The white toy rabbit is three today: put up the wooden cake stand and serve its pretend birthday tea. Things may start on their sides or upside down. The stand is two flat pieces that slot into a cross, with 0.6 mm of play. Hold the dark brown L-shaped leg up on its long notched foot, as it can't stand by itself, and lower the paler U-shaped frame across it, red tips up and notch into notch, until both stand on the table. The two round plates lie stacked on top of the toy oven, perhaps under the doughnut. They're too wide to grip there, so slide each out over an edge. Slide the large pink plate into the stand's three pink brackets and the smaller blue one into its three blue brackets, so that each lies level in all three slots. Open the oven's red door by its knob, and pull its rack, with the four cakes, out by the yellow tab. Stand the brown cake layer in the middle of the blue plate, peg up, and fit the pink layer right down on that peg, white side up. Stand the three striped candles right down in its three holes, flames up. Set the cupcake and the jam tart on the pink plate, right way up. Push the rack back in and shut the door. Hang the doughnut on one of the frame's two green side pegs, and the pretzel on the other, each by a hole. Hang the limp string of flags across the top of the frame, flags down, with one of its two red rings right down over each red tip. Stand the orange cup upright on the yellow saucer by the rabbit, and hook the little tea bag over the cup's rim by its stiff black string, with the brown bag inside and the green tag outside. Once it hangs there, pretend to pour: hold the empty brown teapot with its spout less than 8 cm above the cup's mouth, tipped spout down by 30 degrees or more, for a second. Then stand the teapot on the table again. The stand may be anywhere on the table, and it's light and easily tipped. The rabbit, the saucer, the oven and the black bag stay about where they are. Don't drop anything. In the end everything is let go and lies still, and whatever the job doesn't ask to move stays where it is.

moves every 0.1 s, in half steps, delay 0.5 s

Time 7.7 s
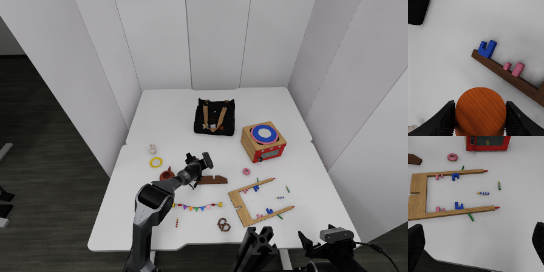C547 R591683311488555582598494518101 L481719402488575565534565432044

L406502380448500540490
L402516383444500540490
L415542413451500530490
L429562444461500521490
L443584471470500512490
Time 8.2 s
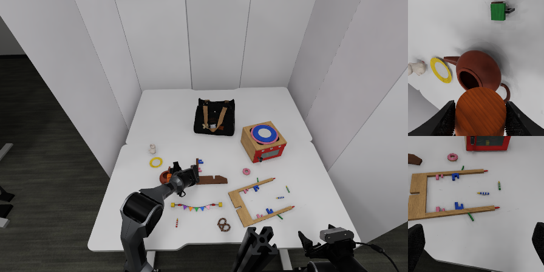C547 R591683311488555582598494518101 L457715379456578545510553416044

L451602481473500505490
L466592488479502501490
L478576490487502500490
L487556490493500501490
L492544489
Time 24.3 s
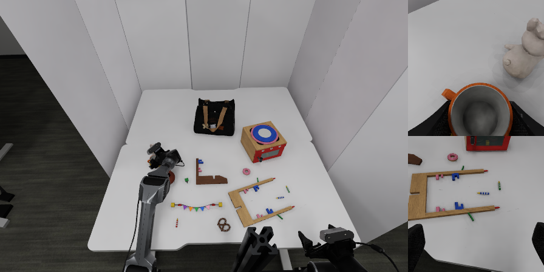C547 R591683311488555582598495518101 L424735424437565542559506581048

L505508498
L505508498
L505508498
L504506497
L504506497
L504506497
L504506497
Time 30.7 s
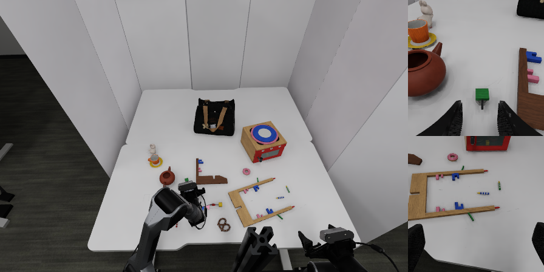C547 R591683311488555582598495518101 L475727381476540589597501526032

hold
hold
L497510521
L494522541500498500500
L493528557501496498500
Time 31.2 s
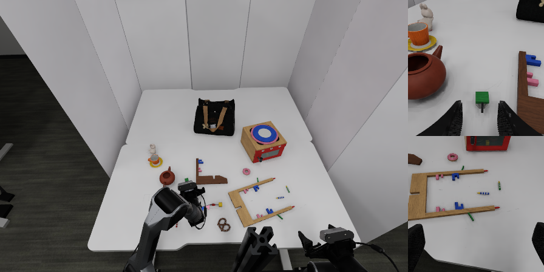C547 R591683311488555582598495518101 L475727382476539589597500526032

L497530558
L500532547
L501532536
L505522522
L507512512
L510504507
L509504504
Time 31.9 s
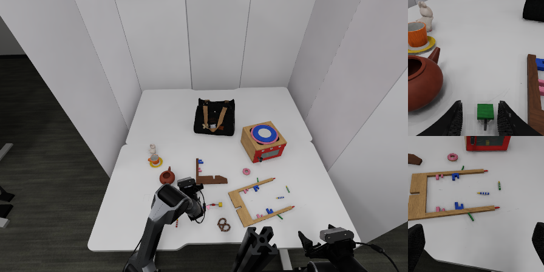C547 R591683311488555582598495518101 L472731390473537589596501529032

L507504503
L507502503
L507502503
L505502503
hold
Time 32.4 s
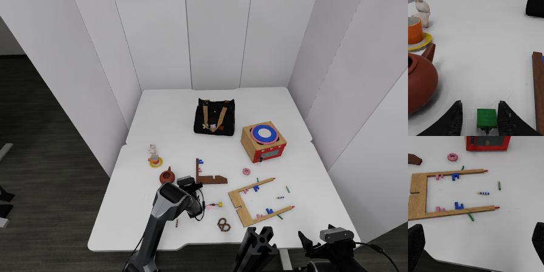C547 R591683311488555582598495518101 L471734393473538589596501529032

hold
hold
L500500500499498502477
L499502497499498502477
L501478498497500501489
L504454497497502501492
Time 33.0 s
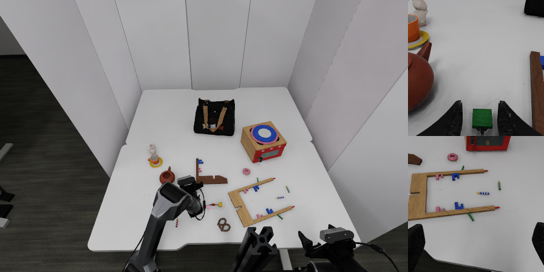C547 R591683311488555582598495518101 L472735393474538589596500528032

L521442508497512501492
L536442517496522503492
L564456528491542509495
L588464539490558513500
L594466540491566520500
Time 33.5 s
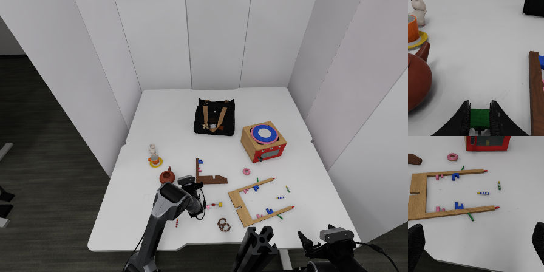C547 R591683311488555582598495518101 L473734394474539588596500528017

L500500500500500500500
L500500500500500500500
L491498500
hold
hold
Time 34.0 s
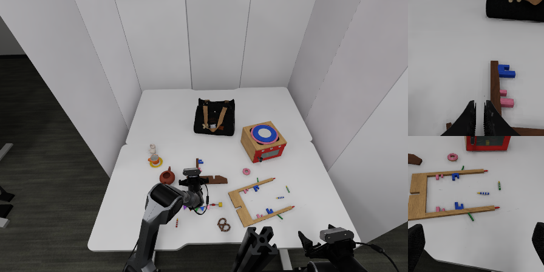C547 R591683311488555582598495518101 L484726398495544590600505504007

L499496502
L499496502
hold
L501488478496502500519
L502482454489504499519
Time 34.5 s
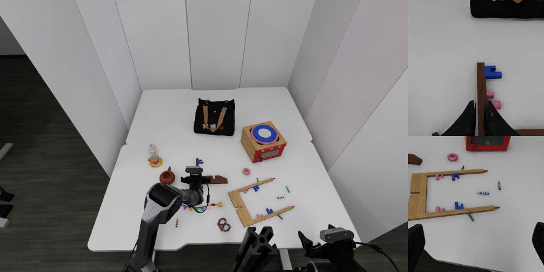C547 R591683311488555582598495518101 L486726399498545589600505499007

L498478433485504499530
L497480421481504498522
L495484418481504498532
L493486417481504498522
L493490411479506497522
L492492405480508495513
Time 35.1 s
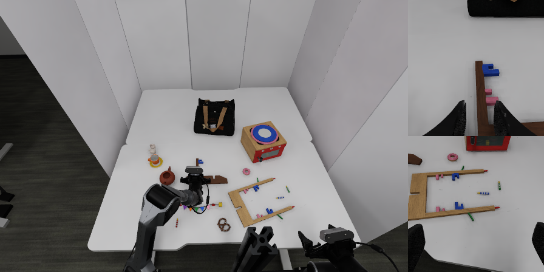C547 R591683311488555582598495518101 L486724396500547588600506497031

L493496411480508495506
L492498419482506496500
L496500447488504497500
L496502471493500497500
L497502488
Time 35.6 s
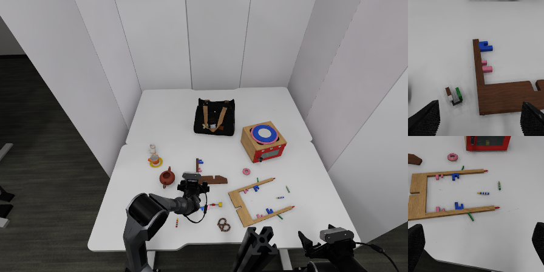C547 R591683311488555582598495518101 L485720380504558582600504492076

L498502490
L498504490
L497504492
L499502493
L500500496
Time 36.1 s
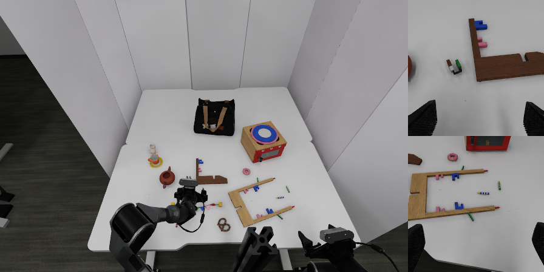C547 R591683311488555582598495518101 L485718369508564576599501488079

hold
hold
hold
hold
L516494503504516506500
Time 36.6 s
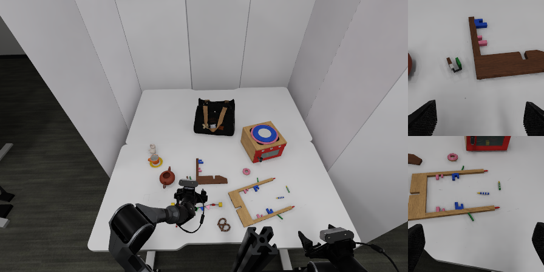C547 R591683311488555582598495518101 L484719368509564576599500489079

L533488505506530510500
L553482501511550519500
L564478499513562524500
L567478494515568529500
L565480489516570532500
L559482483518570533500
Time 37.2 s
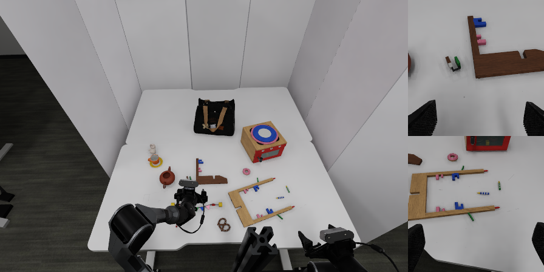C547 R591683311488555582598495518101 L486719368510564576599501486079

L551486480517570535500
L542492478516568536500
L533496476516566541500
L517502473513560542500
L504506473510556545500
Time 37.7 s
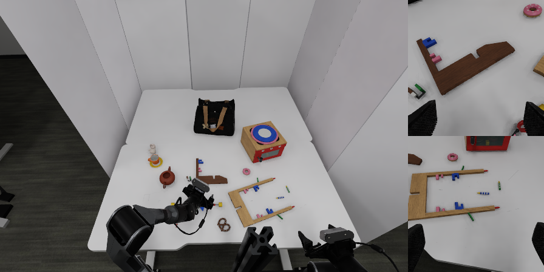C547 R591683311488555582598495518101 L498716365532563570582519445079

L491508478505546540500
L483508481500536538500
L474514490500536542500
L468520498502540547500
L467524513507546552487
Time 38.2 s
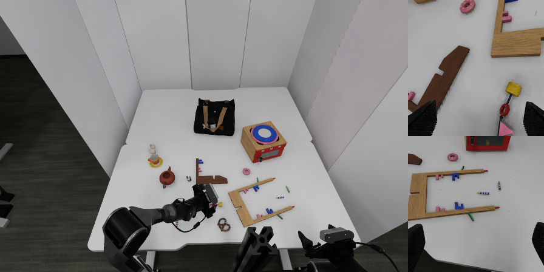C547 R591683311488555582598495518101 L505717357545569556540540418079

L471528524509550555487
L473532534509548555485
L470532541509546555490
L465530552513546557485
L458528560514546560489
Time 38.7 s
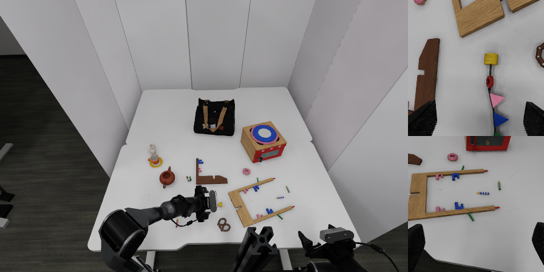C547 R591683311488555582598495518101 L501720353537582543501546411076

L455524567515546562485
L450520574514546564489
L447514579516544565490
L445508584516542565495
L446502585516538565500
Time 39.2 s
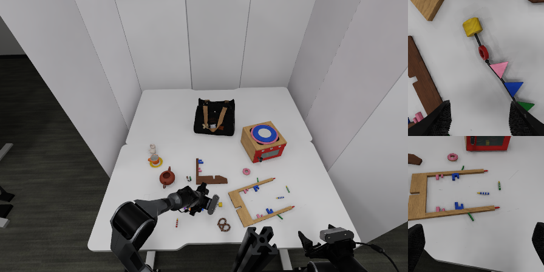C547 R591683311488555582598495518101 L495726359519590539454543422051

L448496586517536563500
L457494573515528553500
L465494561511522543500
L478496538507514528500
L485500522504506515500
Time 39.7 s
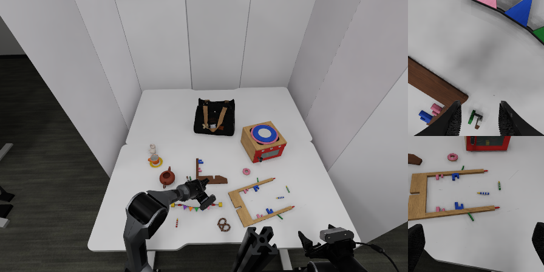C547 R591683311488555582598495518101 L486729374494588547418523447034

L490502511501502507500
L491504509
L491504509
L494504508
L495502506
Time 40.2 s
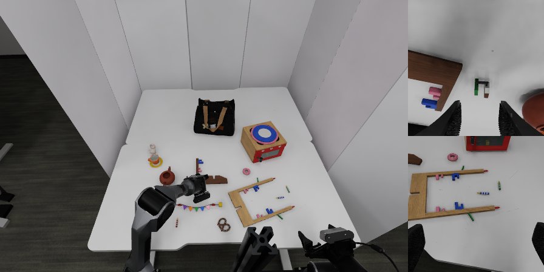C547 R591683311488555582598495518101 L480728385479580556407501463034

L496502505
L496500503
hold
hold
hold
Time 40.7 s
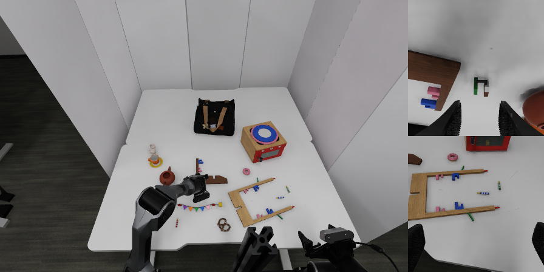C547 R591683311488556582598495518101 L480728386478580556407500464034

hold
L496518514
L492534527
L489544537
L491548538
L497542530
L501538522
L505522513
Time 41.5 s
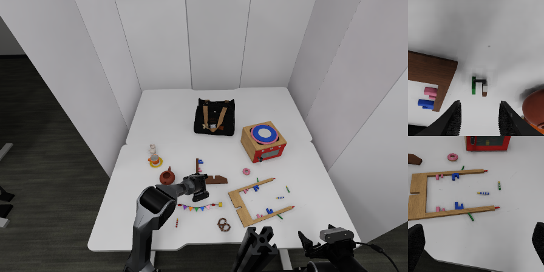C547 R591683311488556582598495518101 L478729387477580556407498464034

L507510508
L509502504
L510500502
L509502500
L508502502
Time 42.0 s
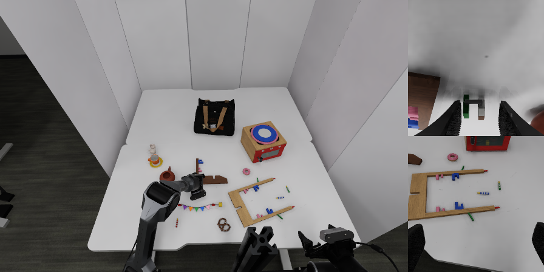C547 R591683311488556582598495518101 L475739393475580555407497463034

L506502501
hold
hold
hold
hold
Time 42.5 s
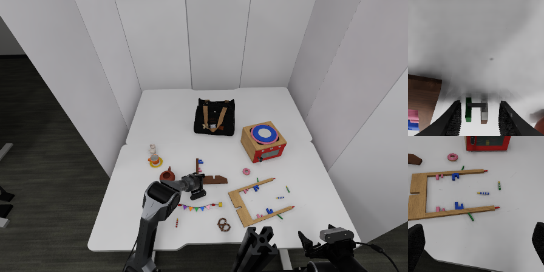C547 R591683311488556582598495518101 L475739394476579556407498464034

L500500500500502500476
L501500498500502500476
L498474499500500500488
L496448498500498500491
L479432503500486496491
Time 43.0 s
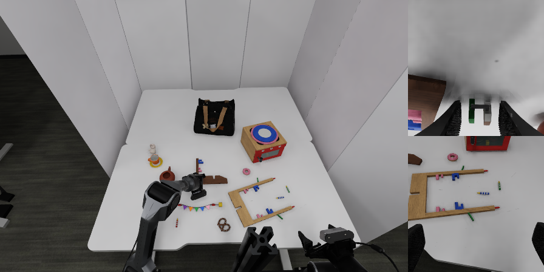C547 R591683311488556582598495518101 L476739394477580556407499464034

L462424511502474490491
L440428514503454479490
L422436514502442472490
L419438513500434467490
L423438508500432462490
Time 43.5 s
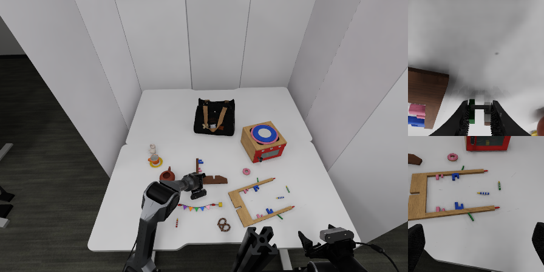C547 R591683311488556582598495518101 L476736394478580556407499464019

L432436503500434458490
L440436500500436453490
L450432498501442452490
L457430497502446450490
L470432497502454450490
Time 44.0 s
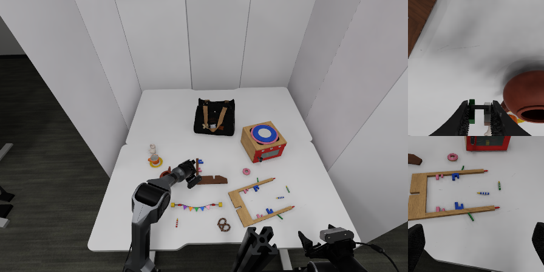C547 R591683311488556582598495518101 L464724398473583549426514435019

L480434500502460453490
L486444507502460448490
L487452514501458441490
L486476524497458437490
L487498532494458433490
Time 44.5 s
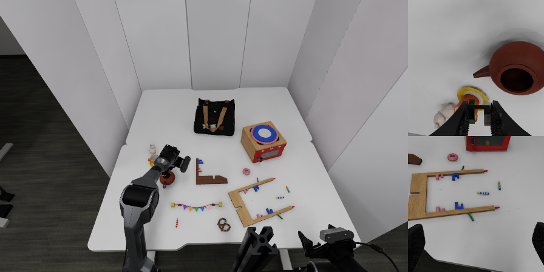C547 R591683311488556582598495518101 L451712400481590539469532410019

L487526536490462436490
L489542537489466439490
L483546545490468438490
L475544552493466435490
L462538557497462432490
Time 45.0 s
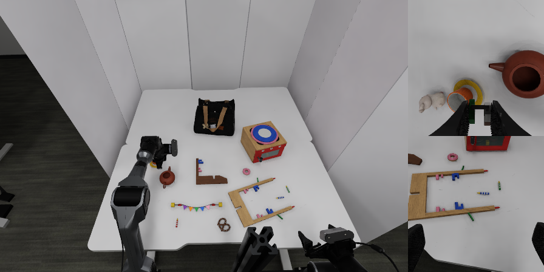C547 R591683311488556582598495518101 L446703403504593537512537408019

L452530559502460430490
L441522559507460433490
L434514555511462434490
L438508546511468443490
L445502536513474453490
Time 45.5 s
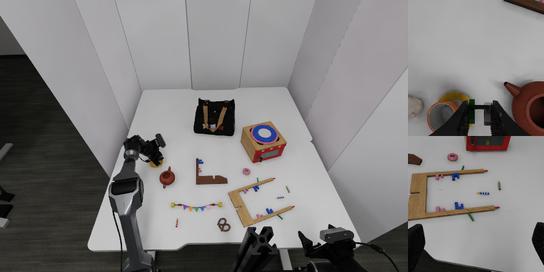C547 R591683311488556582598495518101 L440713413533587536550517415019

L469510523510486469490
L489520515508494484490
L503512508504500491490
L508500506504502495490
L506490505
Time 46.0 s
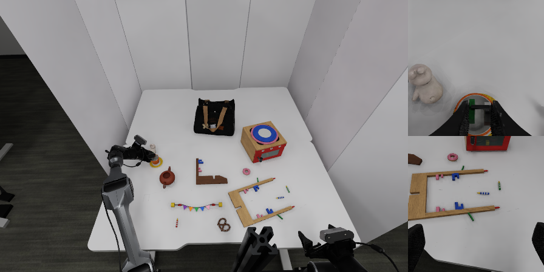C547 R591683311488556582598495518101 L425721424552568552576492435019

L506484505
L506484505
L506486505
L506486505
L505490503
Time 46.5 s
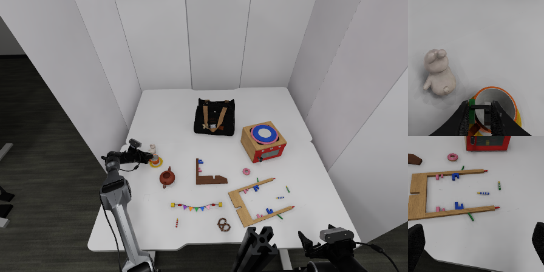C547 R591683311488556582598495518101 L421726426555562556578486439019

L504494500
L504496500
L504496500
L503496499
hold
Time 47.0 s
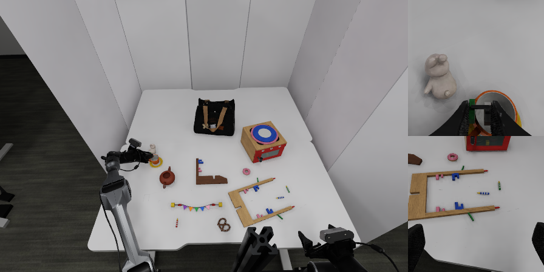C547 R591683311488556582598495518101 L421725427555561557578486439019

hold
hold
hold
L500500504
L501504512500502500490
L500510513
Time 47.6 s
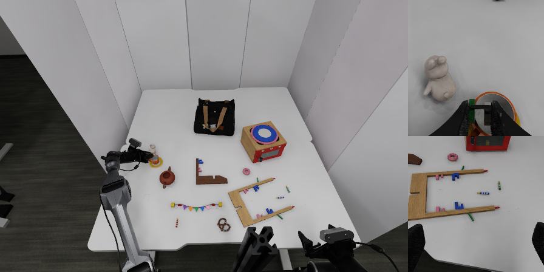C547 R591683311488556582598495518101 L422725427556560557578486439019

L500522509
L500538500
L500546496
L500538496
L499530497
L497526496
L497524496
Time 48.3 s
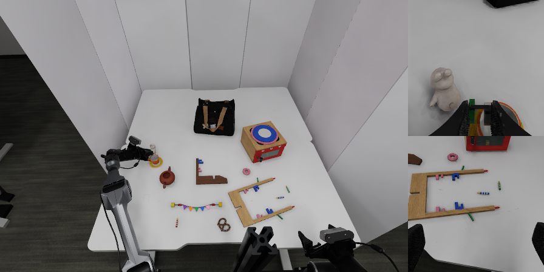C547 R591683311488556582598495518101 L422723429556558559577488438019

L497524496
L497524496
L496520498
L498514499
L498506499
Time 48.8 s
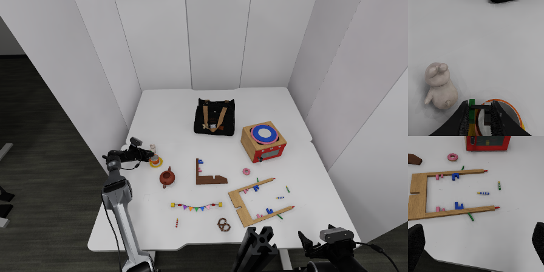C547 R591683311488556582598495518101 L422725429557559558577487437019

hold
hold
hold
hold
L499498502502500501514
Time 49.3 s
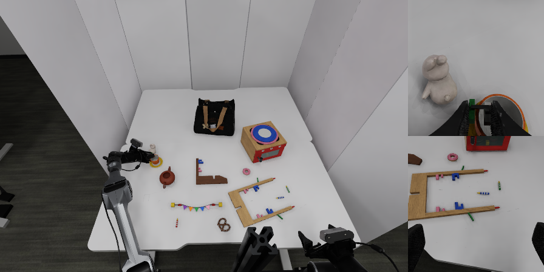C547 R591683311488556582598495518101 L422728429557560557577486438019

L499500502502500501509
L500500500502500501505
hold
hold
L501494503
L489480490
